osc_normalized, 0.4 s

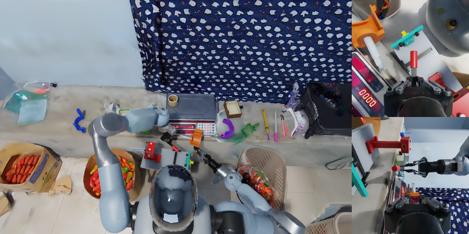R 435 -110 113, 68 73 2, -2 -1 100, 22. L 485 51 64, -8 -15 -99, -75 66 -4, 14. Camera -88 -12 1334, 52 2 -85, 4 -100 0

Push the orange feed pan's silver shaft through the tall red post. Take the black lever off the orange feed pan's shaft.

[-0.347, 0.000, -0.143, 0.157, -0.020, 0.121, 1.00, -0.139, 0.050, -0.195, -0.024, 0.075, -0.291, 1.00]
